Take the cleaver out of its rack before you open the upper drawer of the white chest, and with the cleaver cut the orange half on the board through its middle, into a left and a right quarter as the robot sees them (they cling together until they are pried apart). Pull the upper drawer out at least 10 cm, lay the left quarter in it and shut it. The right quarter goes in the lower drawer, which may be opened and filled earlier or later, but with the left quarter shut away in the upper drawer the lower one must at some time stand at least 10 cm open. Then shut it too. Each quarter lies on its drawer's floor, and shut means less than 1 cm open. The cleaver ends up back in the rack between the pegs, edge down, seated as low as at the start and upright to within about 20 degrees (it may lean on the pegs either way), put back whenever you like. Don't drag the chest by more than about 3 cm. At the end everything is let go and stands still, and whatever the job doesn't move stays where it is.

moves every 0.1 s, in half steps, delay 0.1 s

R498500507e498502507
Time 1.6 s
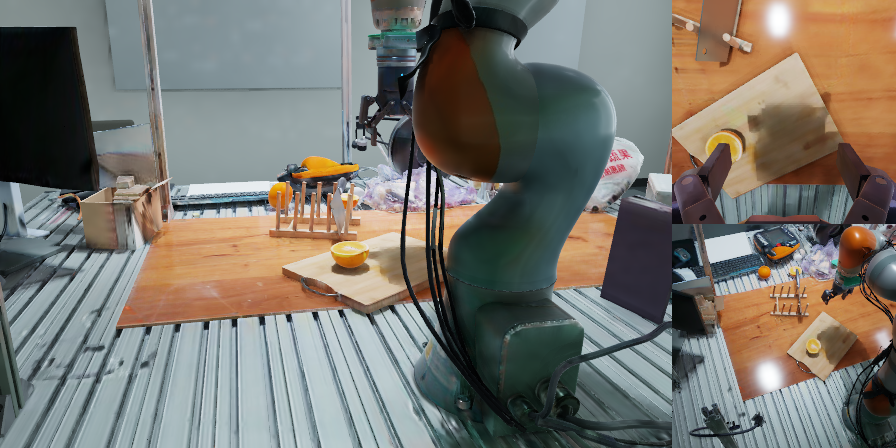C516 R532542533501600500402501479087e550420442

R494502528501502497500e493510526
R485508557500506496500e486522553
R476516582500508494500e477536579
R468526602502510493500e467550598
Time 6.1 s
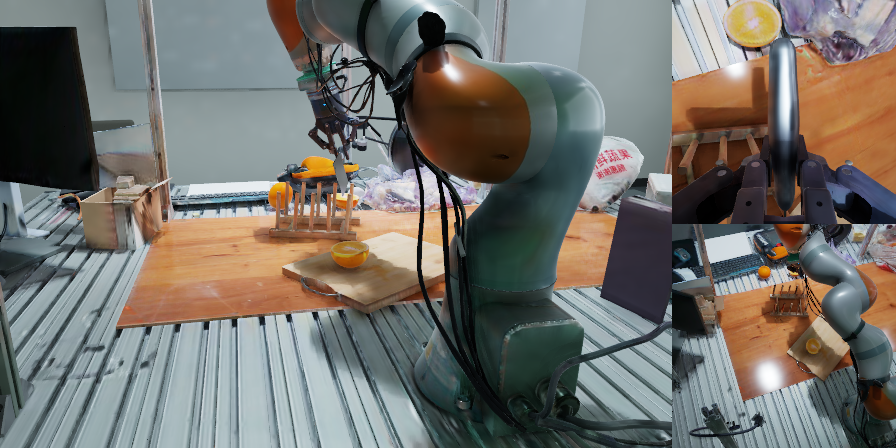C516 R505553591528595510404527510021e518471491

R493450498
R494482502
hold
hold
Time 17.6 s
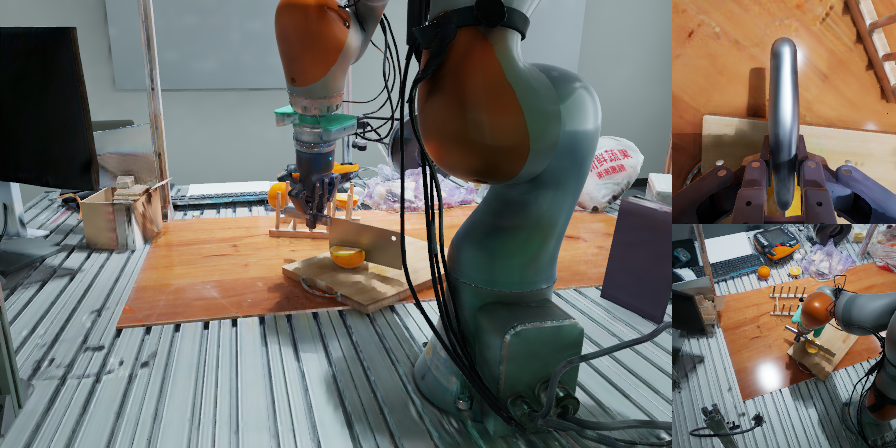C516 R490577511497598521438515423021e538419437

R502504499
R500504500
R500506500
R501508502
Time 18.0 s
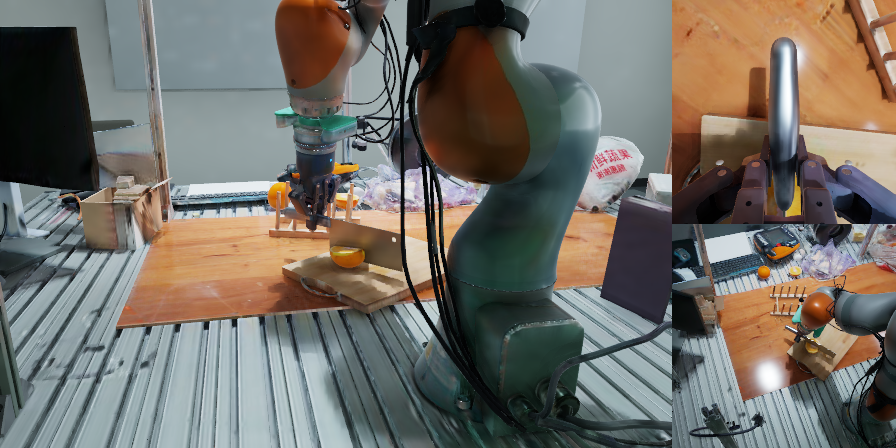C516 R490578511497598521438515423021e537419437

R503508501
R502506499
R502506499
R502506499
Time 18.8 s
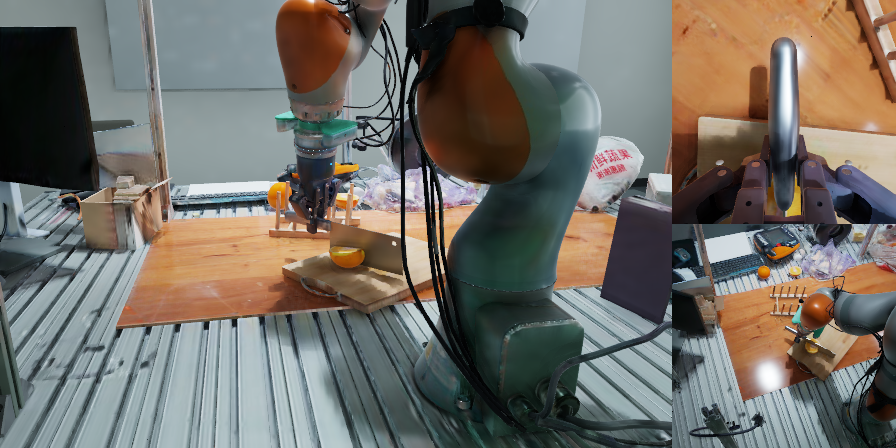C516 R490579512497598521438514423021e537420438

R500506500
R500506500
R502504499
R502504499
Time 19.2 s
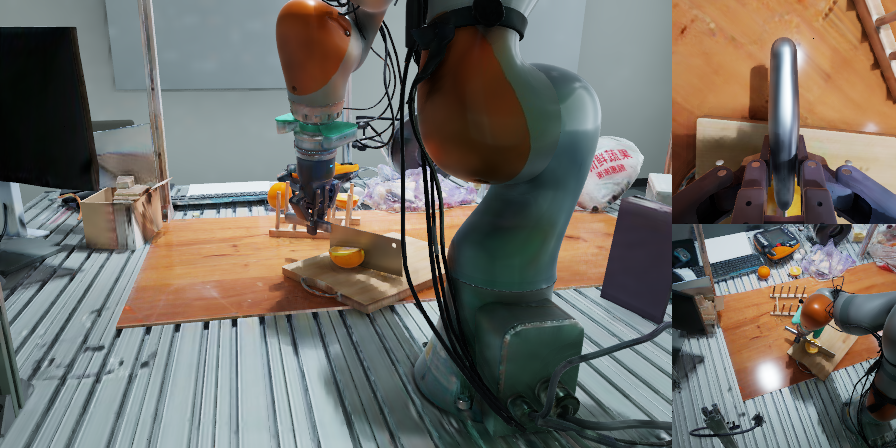C516 R490580512497598521438515423021e536420439

R501506502
R501506502
R503508501
R500500500
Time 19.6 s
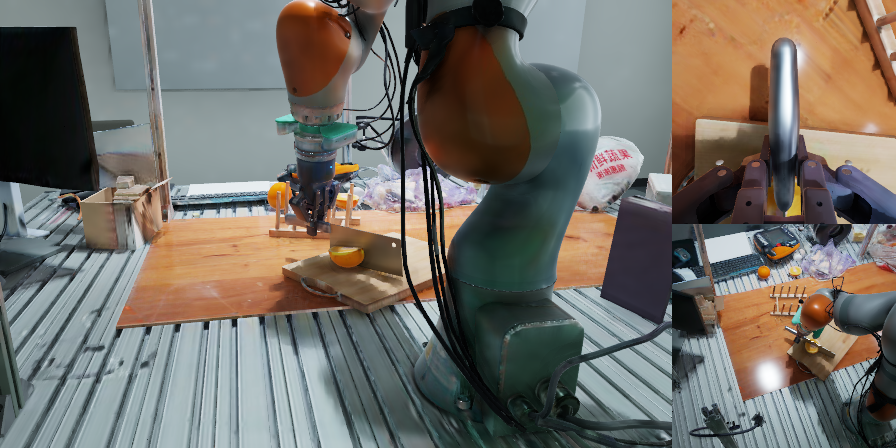C516 R490581512497598521438515423021e536420439

R500500500
hold
hold
hold
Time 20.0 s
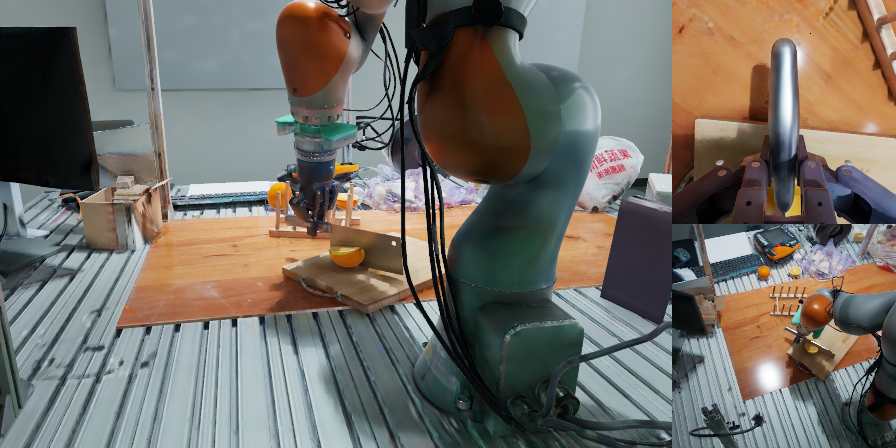C516 R490581512497598521438515423021e534420438

R491500499514500491490
R483502500525500482490
R466504485527492477490
R466506483529492474490
R475510480529492474490
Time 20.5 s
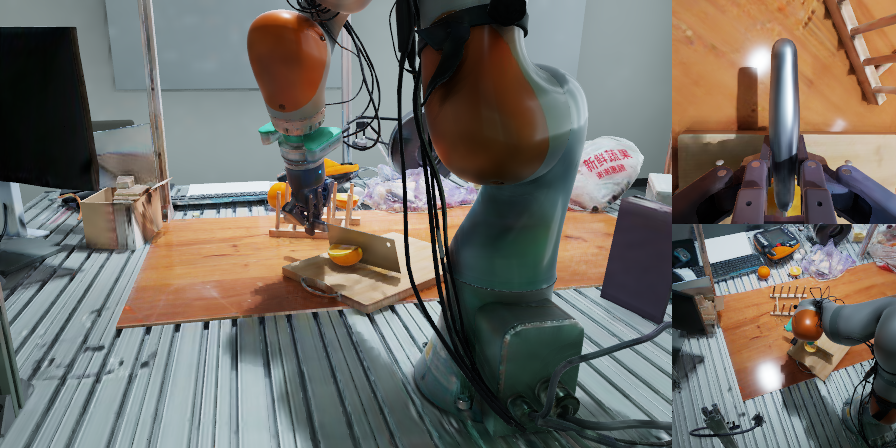C516 R488580514512591540439539431021e523422433

R483514479527492475490
R493516477526494473490
R497518480528496472490
R502516493515496484490
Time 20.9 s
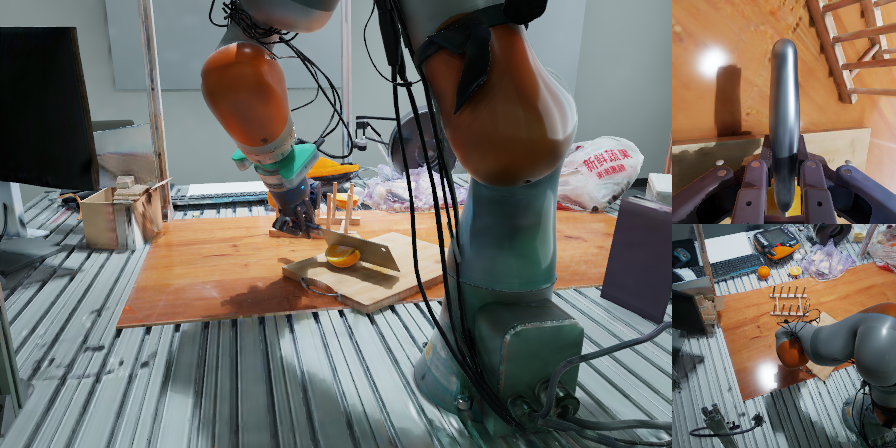C516 R487581512527577558448562442021e508426428

R505512509503494492490
R516500526
R515500518
R514486514486502509490
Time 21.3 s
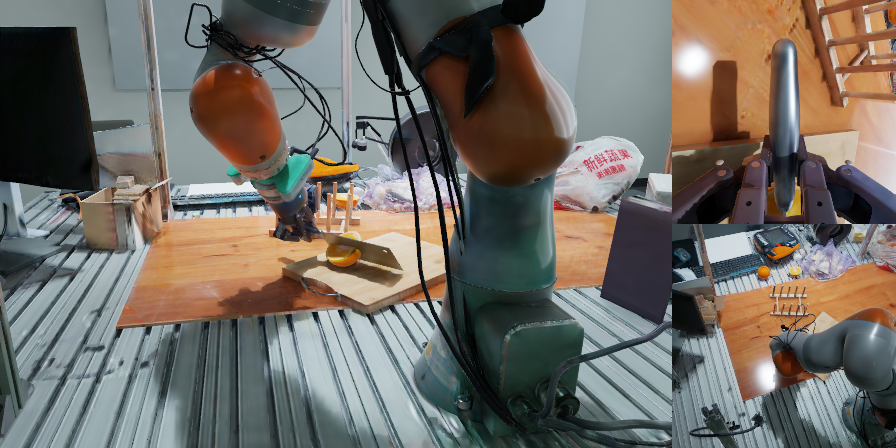C516 R488583514527575560452565441021e504428427

R512472515473500519490
R518442525474506527490
R519428527475508529490
R518410525475506529490
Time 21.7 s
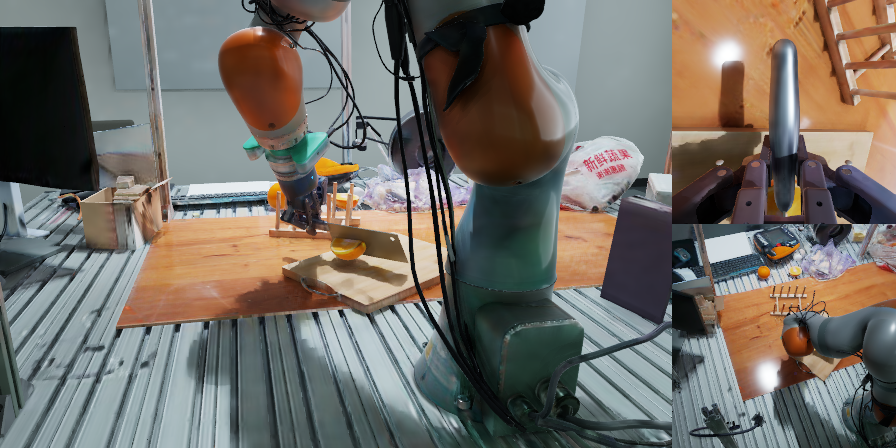C516 R490578514518588545447547429021e520422430

R523394526475506529490
R524390525477508528490
R525394527480508525490
R519436523490506514490
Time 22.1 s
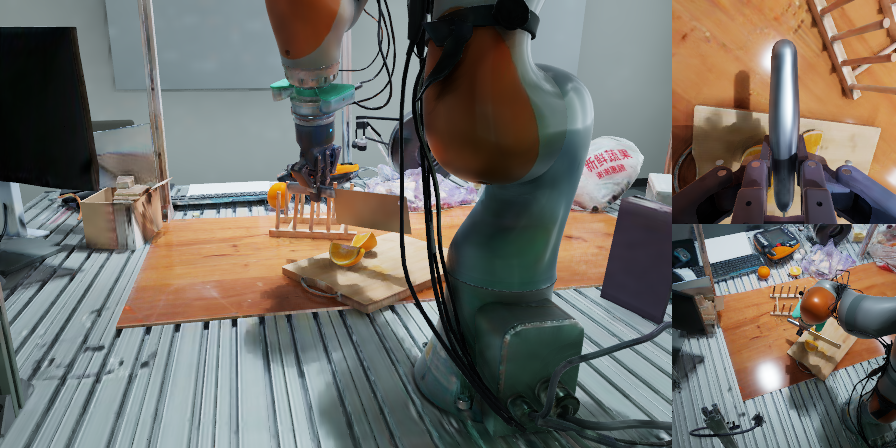C516 R493559515500598522440518422021e539416426

R510474522500506506490
R501496504
hold
hold
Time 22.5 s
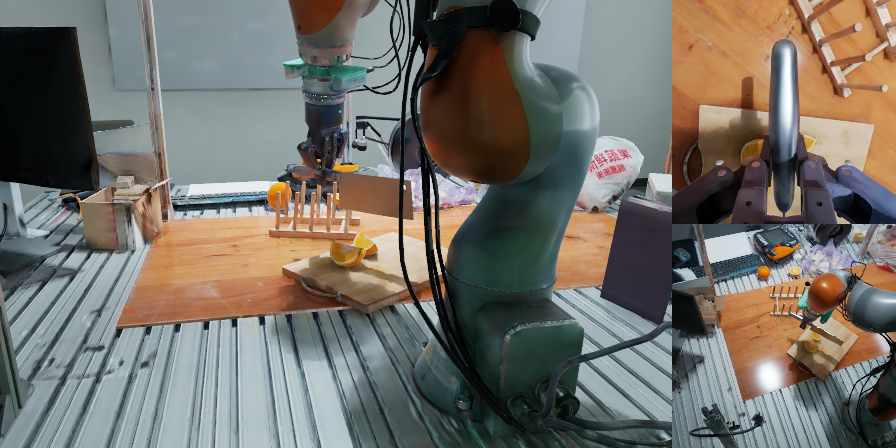C516 R494555517498597522438516423021e542416425

hold
R498498507500502500490e497500503
R497494525500508500490e491504516
R493490550500516500490e482510537
R492488576500522500490e472516556
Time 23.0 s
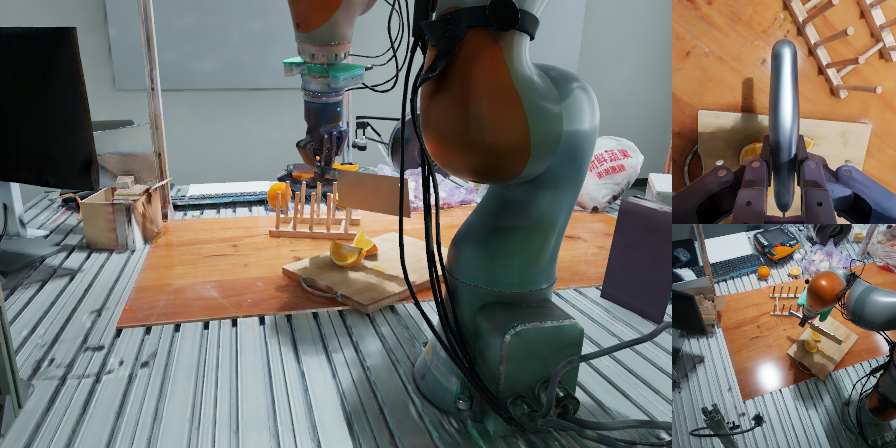C516 R493554522499597522433516427021e540417429

R492488597500528500490e466524573
R498490612499534498490e461534588
R502494623497538499490e458544597
R505500631500542500490e456552604
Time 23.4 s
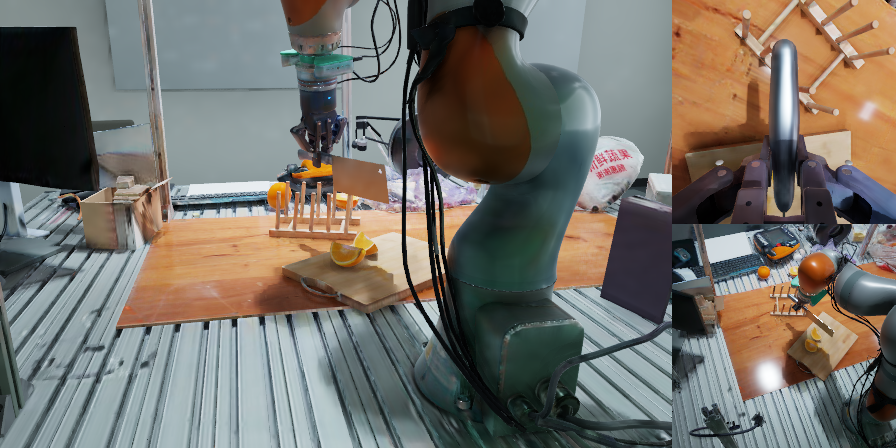C516 R492550540503598522420516442021e535421441

R515506635502544499490e460562607
R522512631499544498490e464570608
R528518624501546497490e468578606
R533524616501544497490e473582598
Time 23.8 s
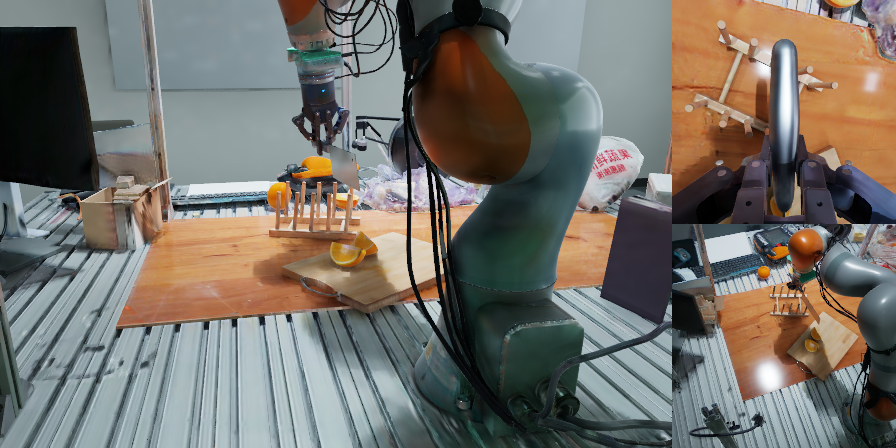C516 R495548569511597521404516476021e527435462

R534528600501540497490e479582590
R538530588503538497490e482580577
R536530572501532497490e486572565
R532526556501526497490e492562552
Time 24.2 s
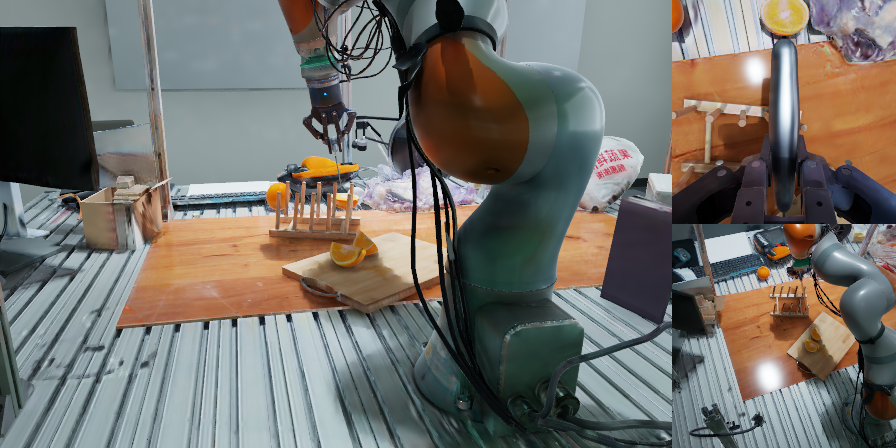C516 R502552586518597518402517503021e524448477

R524522540502520499490e495546538
R515516522502512499490e498528522
R508508510e499512509
R505504502
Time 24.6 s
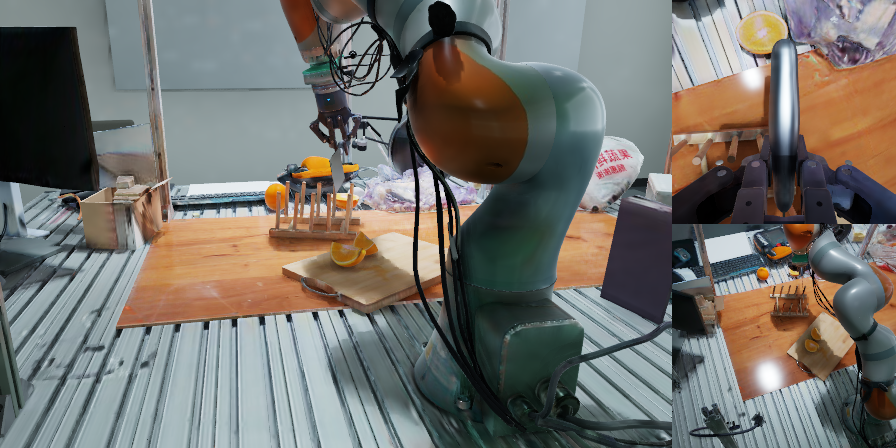C516 R505554591520597517402518512021e523455483

hold
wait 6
R500510500
R500522500
R500530500
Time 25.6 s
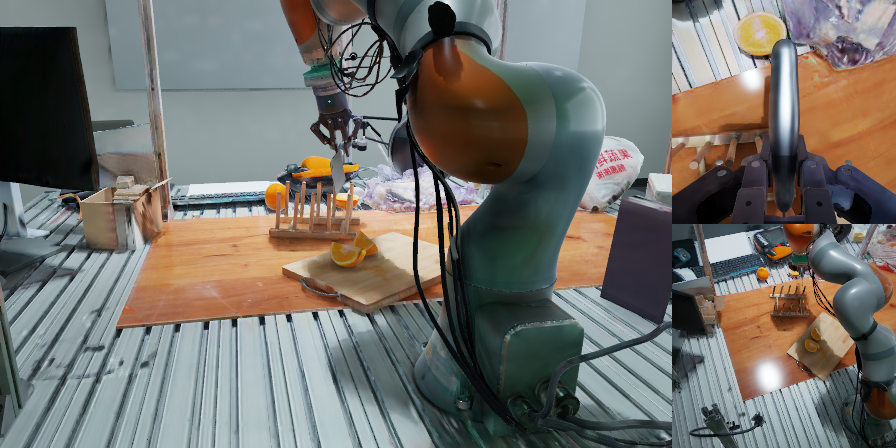C516 R505556591520596518402518513021e523456483

R502534499
R501536497
R503532497
R501532497
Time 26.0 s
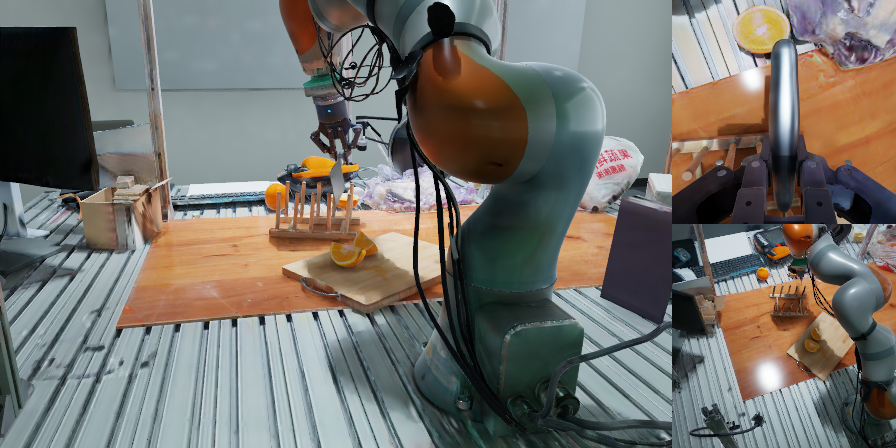C516 R505562591520596518402518513021e523457484

R502532499
R503534497
R503534497
R503534497
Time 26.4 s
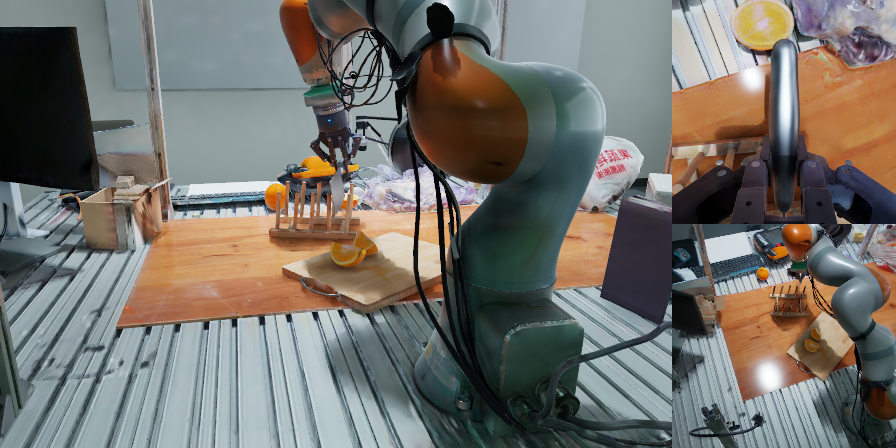C516 R505567591520596518402517513021e522458485

R502532499
R502532499
R501534497
R501536497
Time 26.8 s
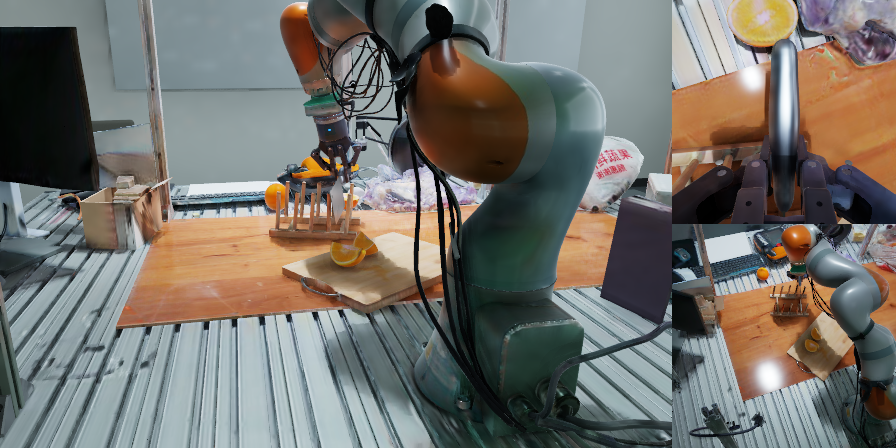C516 R505573592520596518402517513021e522459486

R501536497
R501534497
R500526496
R501518497
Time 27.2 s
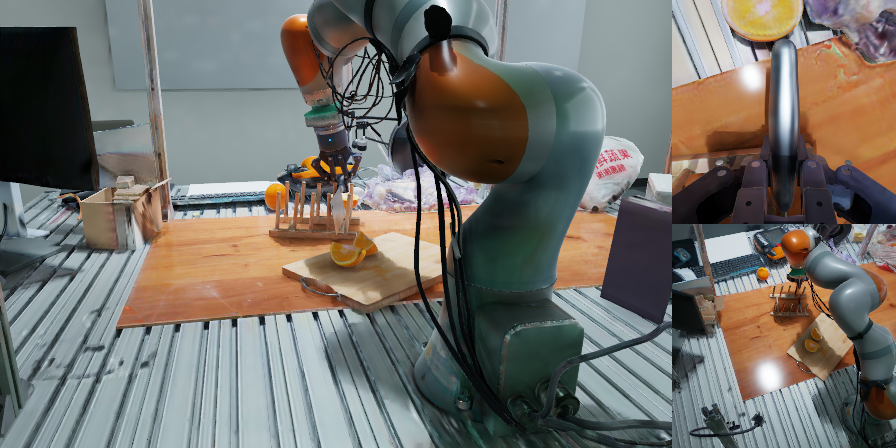C516 R505579591520596518402518513021e522461487

R499510498
R499508498
R499506498500498500527
R499506498500498500527
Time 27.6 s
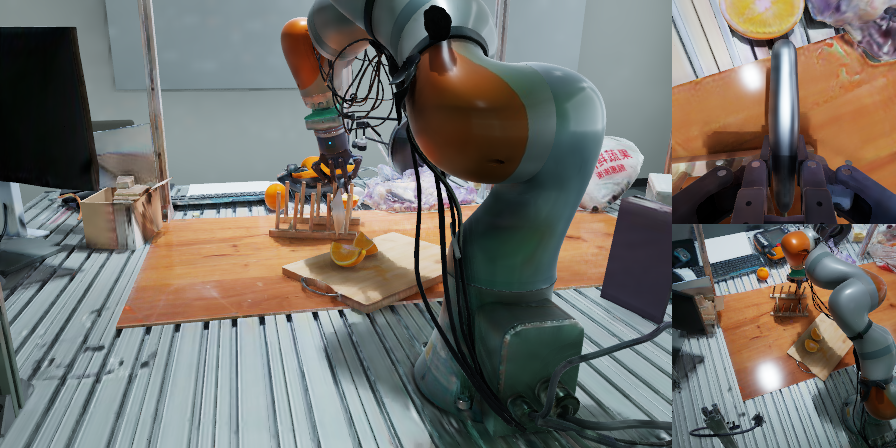C516 R505580592520596518402518513021e521462487

R500506496499500498527
R499504498499500498518
R499502498500500500506
hold
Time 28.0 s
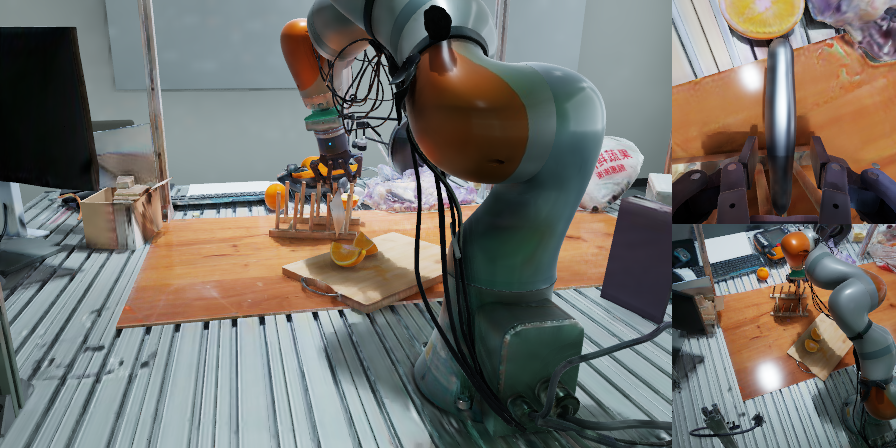C516 R505580592520596518402518513048e521462487

hold
hold
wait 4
R497476497
R494452496
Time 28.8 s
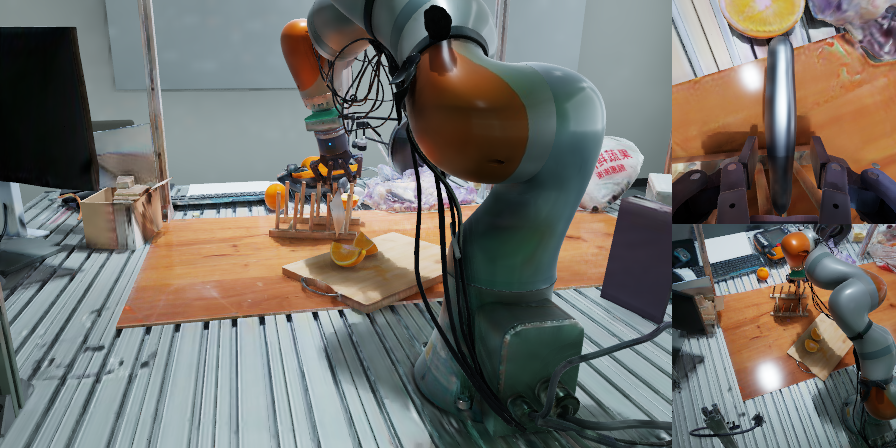C516 R506580591520596517402518513048e521460486

R490422495
R486406497
R482404498500498500460
R482408498501498502460
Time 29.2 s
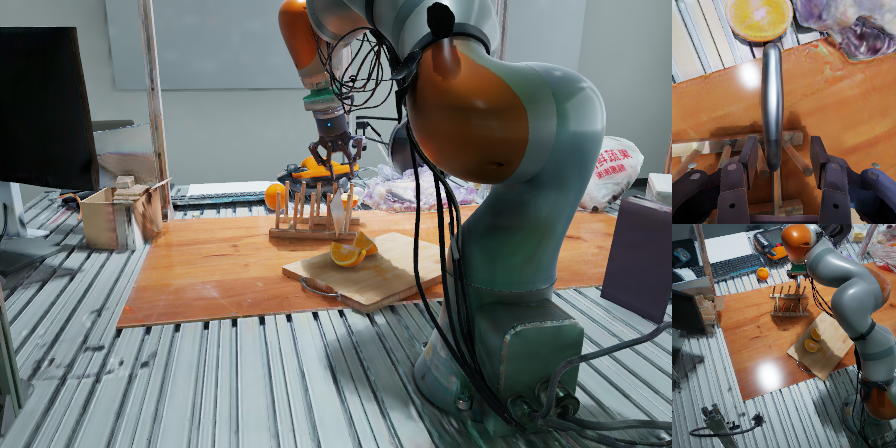C516 R505566589521596517403519513046e522457484

R487448499503498501460
R494478500503500501470
R497498497500500500484
R497500499500500500495
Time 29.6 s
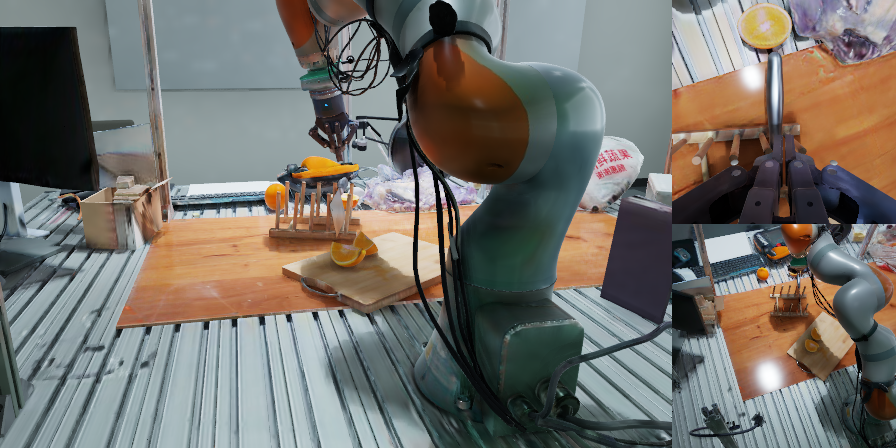C516 R503557589520596518402518513000e522454482

hold
hold
R507496497e504498499
R537488490498502501500e519484493
R580474480494504502500e541464484
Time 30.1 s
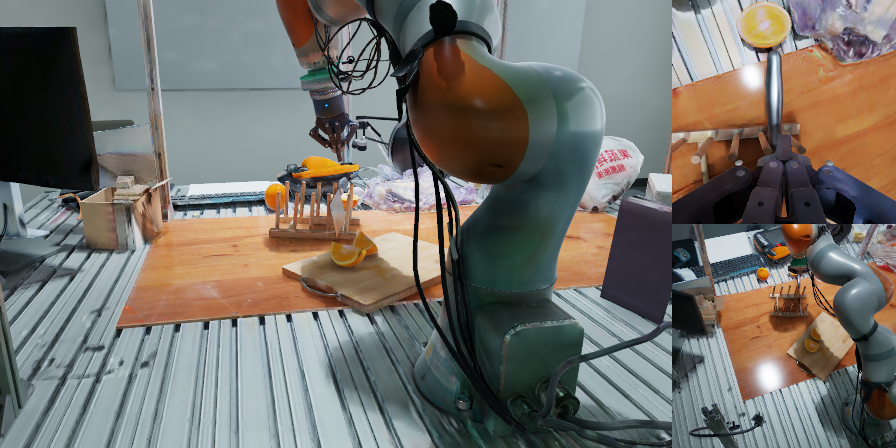C516 R504557588520597517402518513000e524453481

R623458468493508503500e564444471
R656446449493512505500e581426454
R675438427494514507500e592412433
R688434403494516507500e595408412
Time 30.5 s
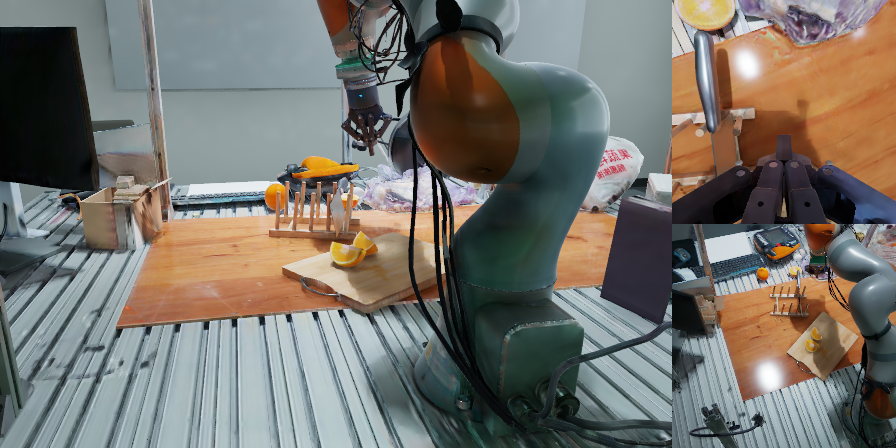C516 R527551579518598511403516516000e535442474

R687436379495518508500e592410394
R677442358495518510500e583414376
R663448339495518510500e568422363
R644458327497518510500e549434355
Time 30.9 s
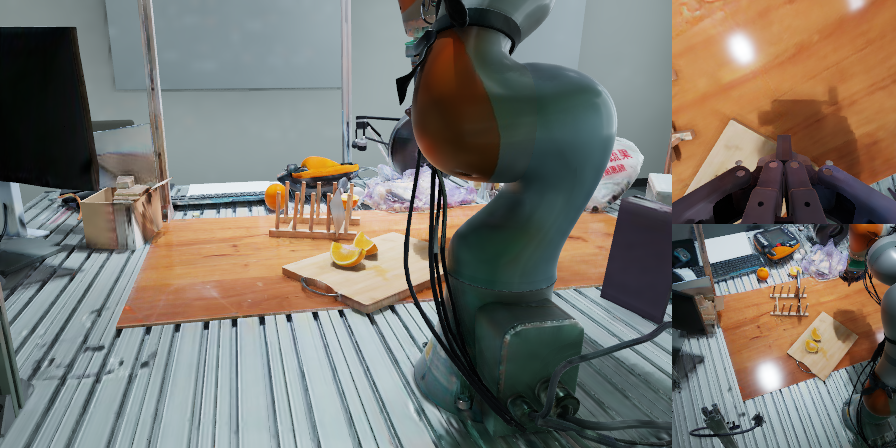C516 R565541550511599503404510526000e552425451

R618468322498518511500e531446351
R592478326500518511500e513458356
R572486340501518508500e496470367
R548494356500514506500e485480384
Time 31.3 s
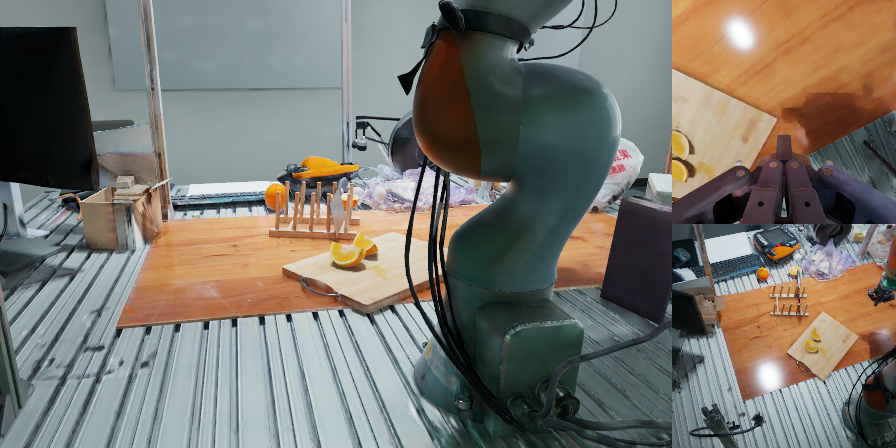C516 R584539515503600500407503536000e557416426

R530500383502512506500e481488405
R517502414502510506500e480494431
R510500449501506502500e486498458
R507498478e493500481
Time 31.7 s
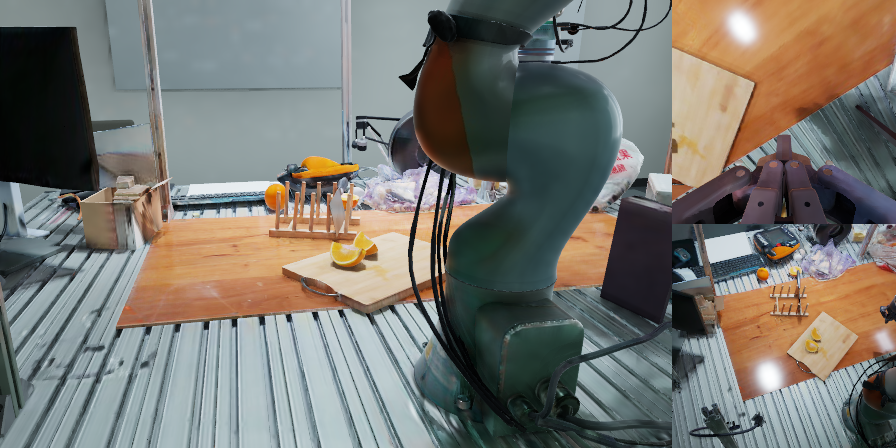C516 R587539498500600500409500541000e554414412

R502498495
hold
hold
hold
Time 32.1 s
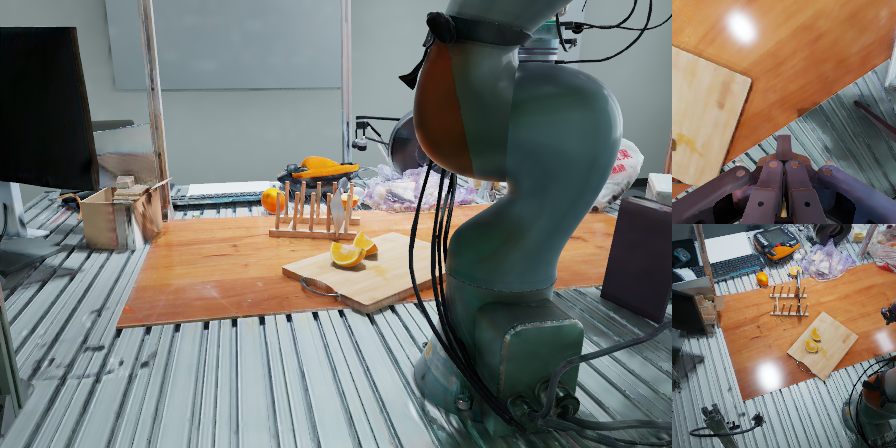C516 R588539497500600500409500542000e554414410

hold
hold
hold
hold
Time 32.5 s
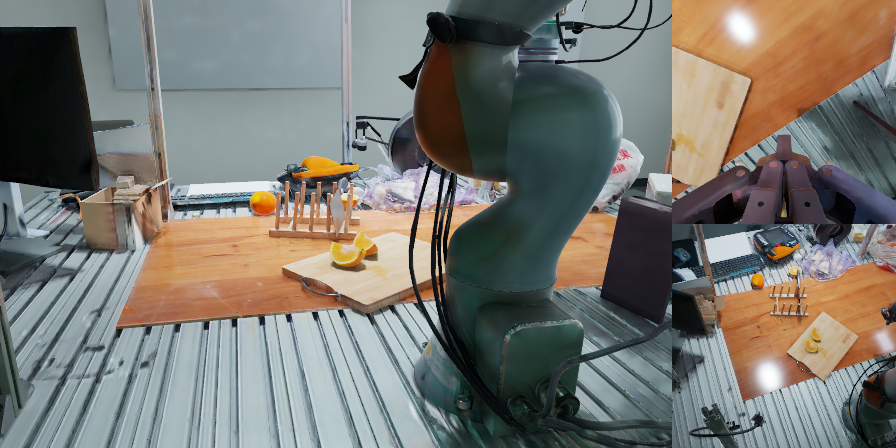C516 R588539497500600500409500542000e554414409

hold
hold
hold
R517492489e498500494
R553476458e491500478
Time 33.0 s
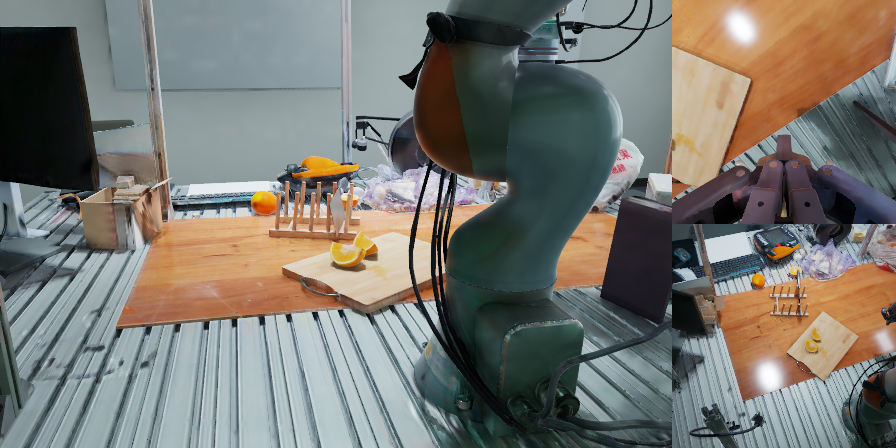C516 R589539496500600500409500541000e553414408

R590456423e479500461
R605446400e468502455
R594448398502506499500e463502459
R563462424502508499500e468502474
